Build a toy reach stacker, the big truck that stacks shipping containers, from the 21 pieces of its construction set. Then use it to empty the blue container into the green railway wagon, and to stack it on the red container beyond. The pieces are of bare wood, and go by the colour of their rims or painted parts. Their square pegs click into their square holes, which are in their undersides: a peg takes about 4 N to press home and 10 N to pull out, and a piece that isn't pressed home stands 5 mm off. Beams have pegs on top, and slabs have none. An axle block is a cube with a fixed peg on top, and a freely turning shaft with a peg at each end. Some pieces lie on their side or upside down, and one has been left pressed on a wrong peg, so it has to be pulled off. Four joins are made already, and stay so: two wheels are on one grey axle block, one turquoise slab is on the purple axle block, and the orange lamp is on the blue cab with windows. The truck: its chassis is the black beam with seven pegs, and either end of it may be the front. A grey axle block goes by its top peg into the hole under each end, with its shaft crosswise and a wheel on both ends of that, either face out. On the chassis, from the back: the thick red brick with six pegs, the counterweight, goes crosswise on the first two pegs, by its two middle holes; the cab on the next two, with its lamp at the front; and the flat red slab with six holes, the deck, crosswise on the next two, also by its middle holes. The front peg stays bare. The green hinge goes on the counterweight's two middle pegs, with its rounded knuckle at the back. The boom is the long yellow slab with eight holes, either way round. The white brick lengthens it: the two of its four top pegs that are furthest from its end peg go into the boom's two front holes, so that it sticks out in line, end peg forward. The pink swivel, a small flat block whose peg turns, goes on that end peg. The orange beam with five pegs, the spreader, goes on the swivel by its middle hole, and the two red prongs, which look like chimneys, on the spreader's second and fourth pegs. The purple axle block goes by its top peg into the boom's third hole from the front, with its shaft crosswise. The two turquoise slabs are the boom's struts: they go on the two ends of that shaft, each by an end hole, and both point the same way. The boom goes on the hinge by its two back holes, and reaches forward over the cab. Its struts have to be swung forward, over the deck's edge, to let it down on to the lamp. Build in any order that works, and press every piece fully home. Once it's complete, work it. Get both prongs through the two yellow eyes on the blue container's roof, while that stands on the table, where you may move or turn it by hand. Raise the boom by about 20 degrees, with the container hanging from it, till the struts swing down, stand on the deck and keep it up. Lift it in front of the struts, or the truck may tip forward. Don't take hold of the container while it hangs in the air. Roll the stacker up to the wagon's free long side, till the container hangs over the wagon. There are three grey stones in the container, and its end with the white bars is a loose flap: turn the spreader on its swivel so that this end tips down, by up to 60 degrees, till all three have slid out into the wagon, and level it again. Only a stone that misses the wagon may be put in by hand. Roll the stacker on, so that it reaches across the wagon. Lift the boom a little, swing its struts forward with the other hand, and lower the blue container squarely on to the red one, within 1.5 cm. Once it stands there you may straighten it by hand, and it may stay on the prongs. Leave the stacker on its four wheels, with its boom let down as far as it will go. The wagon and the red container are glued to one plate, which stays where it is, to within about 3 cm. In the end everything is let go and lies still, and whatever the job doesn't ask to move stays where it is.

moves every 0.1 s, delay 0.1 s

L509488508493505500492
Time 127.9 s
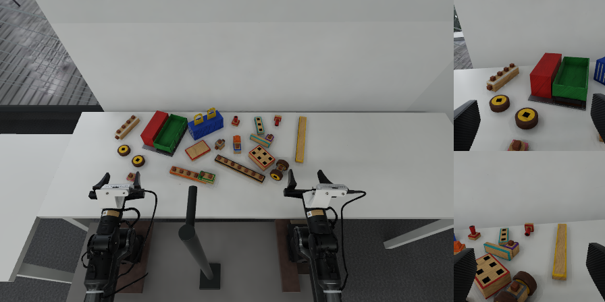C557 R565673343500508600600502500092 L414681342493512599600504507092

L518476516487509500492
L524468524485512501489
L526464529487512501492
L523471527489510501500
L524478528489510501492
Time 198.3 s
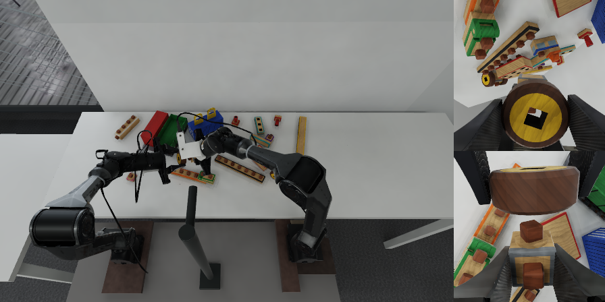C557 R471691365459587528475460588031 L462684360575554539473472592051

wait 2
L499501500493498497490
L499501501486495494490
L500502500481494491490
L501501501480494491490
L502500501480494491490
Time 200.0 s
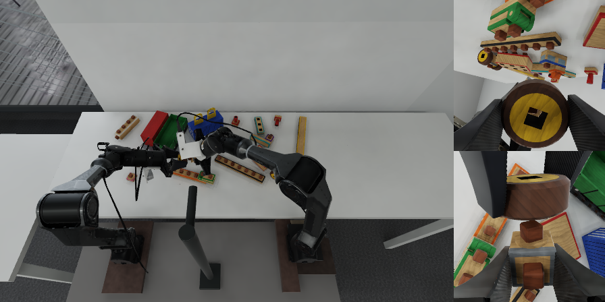C557 R471691365459587528475460588031 L463686362580553527455525586051

L504497501
L503497501
L502498500
hold
hold
hold
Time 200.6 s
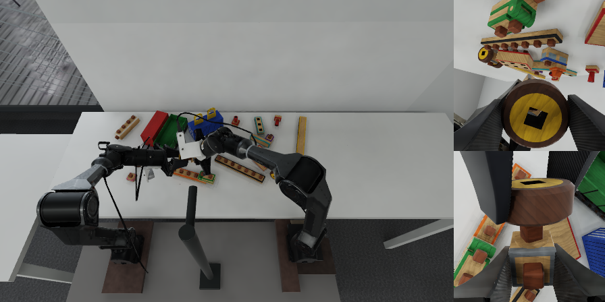C557 R471691365459587528476460588031 L464685362581553527455525586051

hold
hold
L502502500
L505503500498500499490
L505503501
L504502503
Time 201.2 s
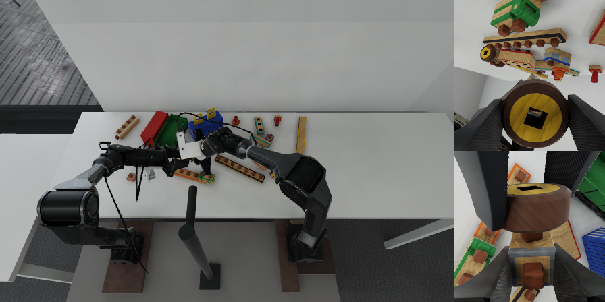C557 R471691365459587528476460588031 L465686361582552525456528586051

L504502503
L503503502
L502503502
L501503501
L501503500
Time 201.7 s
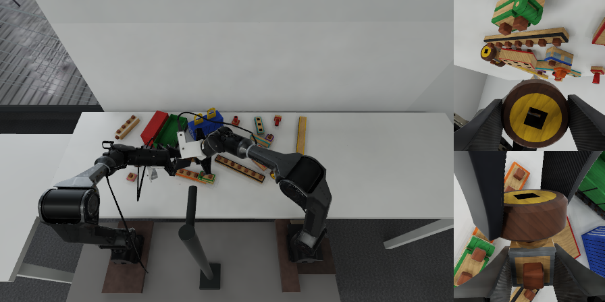C557 R472691366459587528476460589031 L466686362582552525456528585051

L501503500
L501502500
L500502500
L500502500
L500502500
hold
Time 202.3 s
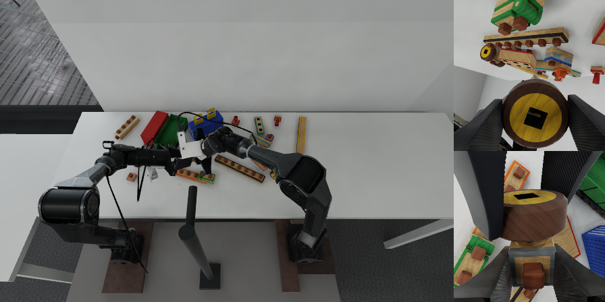C557 R472691366459587528476460588031 L467686362582552525456528585051

R498500499
R498500499
R498499500
R498499500
L495499498
L492498497
L492498498
L494497500
L497497500
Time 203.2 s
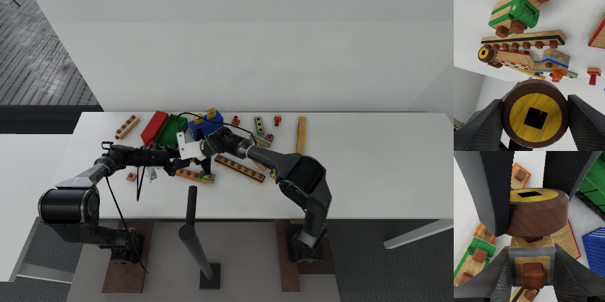C557 R471691365459587528475460588031 L465687362581553526454528585051

R502501501 L498496500500501499490
R502501501 L499497500
R502501501 L500498501
R502501501 L501498502
R502501501 L502498502
L504496501
L505495500
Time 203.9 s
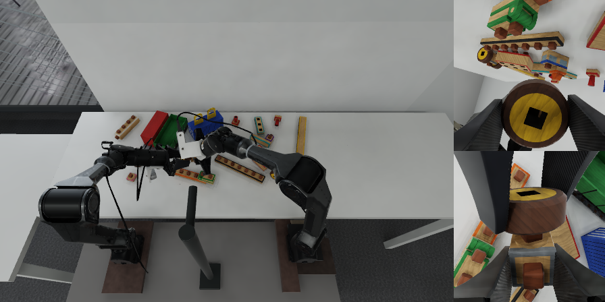C557 R471691366459587528476460588031 L465687363581553526454528585051

L504494500
L504494501
L503494501
L502494502
L501496502
L501497501
L501499501
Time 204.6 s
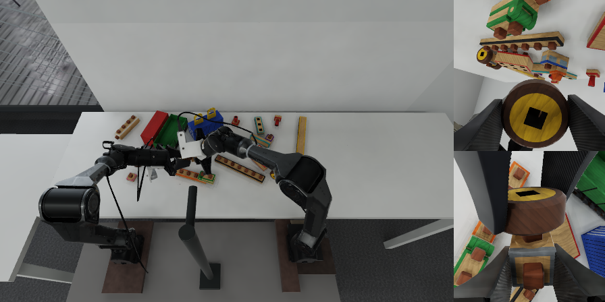C557 R472691366459587528476460588031 L465687363581553526454527585051

L500499501
L501499499
L501498498
L501498497
L502497497
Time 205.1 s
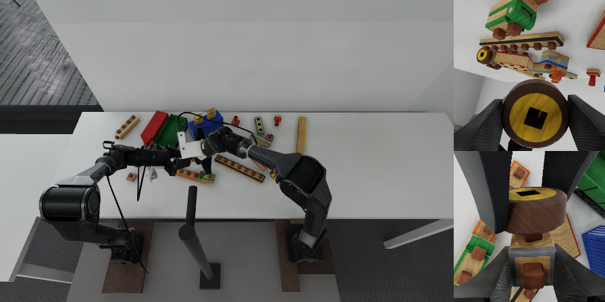C557 R472691366459587528476460588031 L466688363581553526455527585051

L502496497
L502494498
L503493498
L503492498
L502494499
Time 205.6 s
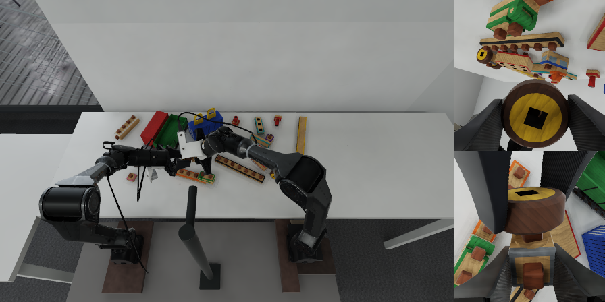C557 R472691366459587528476460588031 L466688363581553526454528584051

L502497500
L502496500
L502496499
L502496499
L502496499
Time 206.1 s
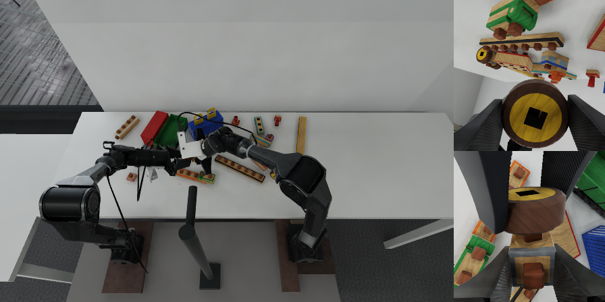C557 R472691366459587528476460588031 L466688363581553526454528584051

L502496499
L502496499
L502496500
L502496499
L502497499
L502497499
L502497499
L502498499
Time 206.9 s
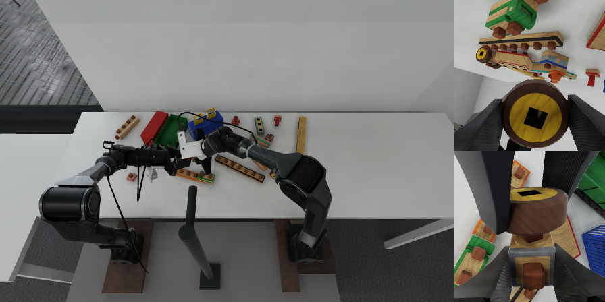C557 R472691366459587528476460588031 L466687363581553527454528585051

L501499499
L501499499
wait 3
L498499499
L495498498
L492497497
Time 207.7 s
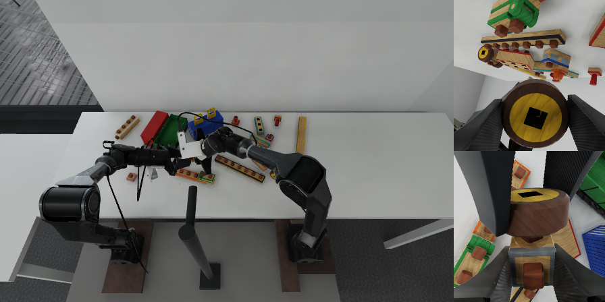C557 R472691366459587528475460588031 L466687363582552525456528585051

L490497497
R501500502 L489497499
R503501503 L492499500
R504502503 L493500501
R505503503 L494501502
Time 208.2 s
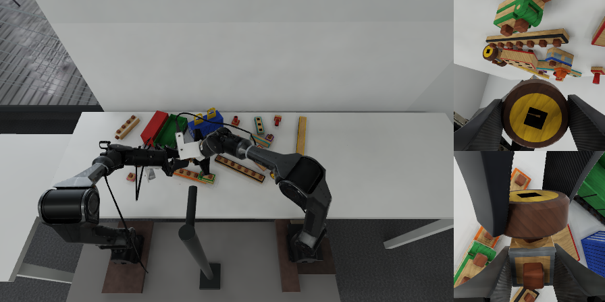C557 R470691365458586528475459588031 L465685361582551524457529586051

R505503503 L494501502
R505502503 L494501502
R504502502 L494501502
R503502501 L494501502
R503502501 L496502502
R503502501 L497502501
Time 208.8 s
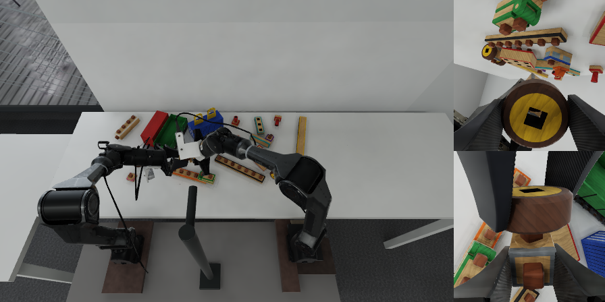C557 R470691365458586528475460588031 L463685362582551525456528585051

R503502501 L499502500
R503502501 L499502501
R502502500 L499502501
R501502500 L499502500
R501502499
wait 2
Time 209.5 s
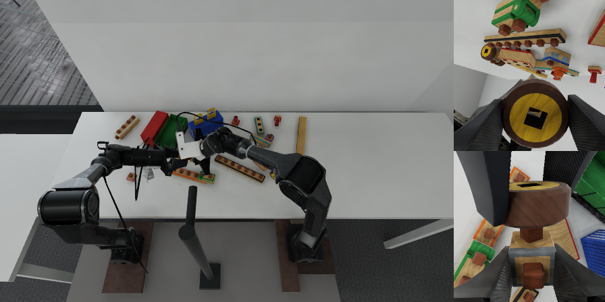C557 R471691365458586528476460588031 L463685362582552525456528585051

hold
hold
hold
L502500502495498499490
L504500503491496497490
L505500504492496498490
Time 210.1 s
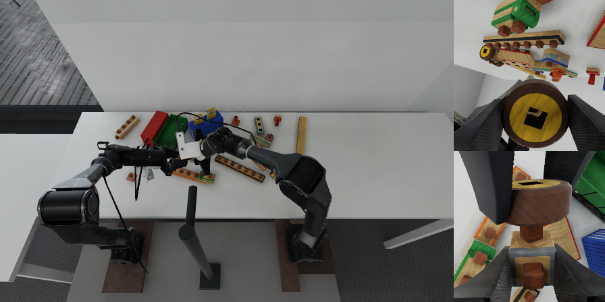C557 R471691365458586528476460588031 L463686362582552525454532583051

L507500504496498499490
L507501503
L507502502
L505501503
L504501503
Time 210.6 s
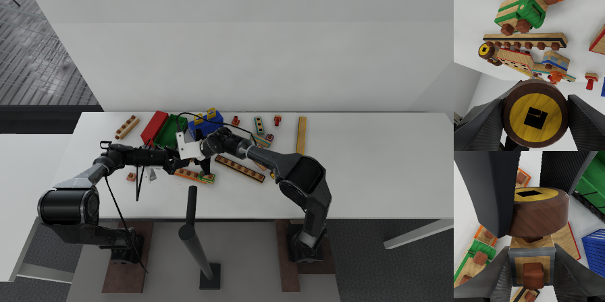C557 R471691365458586528476460588031 L465686362581553525452534581051

L503500502
L503500502
L502501502
L502501502
L502500502
L501500502
hold
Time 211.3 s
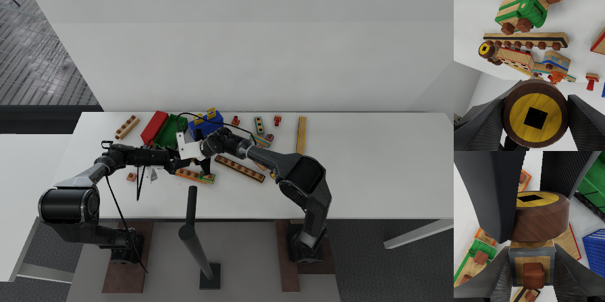C557 R471691365458587528476460588031 L466686362582552525453536581051

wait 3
R497497499 L502500502
R495495498500500502490 L505501503500501500490
R491492496500499504490 L506501503
R488489494500499505490 L506501502
R485487493501499506490 L505501500499500499490
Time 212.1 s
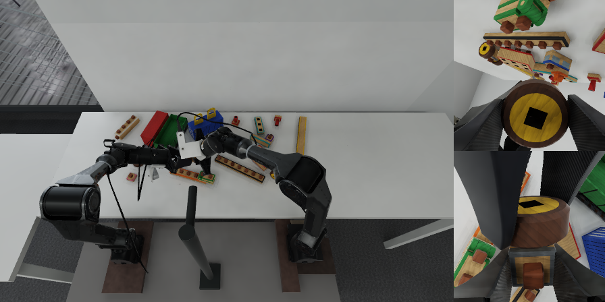C557 R471691366459587528476460589031 L467687363582552524453535581051

R482484491501498507490 L505501499
R482485491501498507490 L504500499
R482485491501498507490 L503500499
R483485492501498507490 L503500499
R484485492501498506490 L502500499
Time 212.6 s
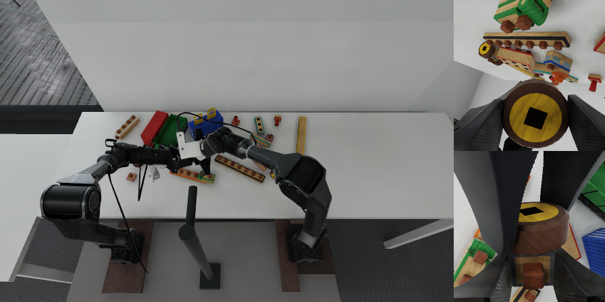C557 R471691365458587528476460588031 L468687363582552524453536581051

R489490495501499504490 L501500499
R493494497500500503490 L500500500
R496497499500500502490 L499500500
R499498500500500500490 L499500500500500500490
R501500501 L498500500
R503502502500501499490 L497500501
R505503503 L497500501501500501490
R505504504500501498490 L497500501
R505504503 L497500501
R505503503 L497500501
R502502502 L497500500
R500500500500500500490 L498500500
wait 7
L499500500500499500516
L500500500500499500516
L500500500500500500512
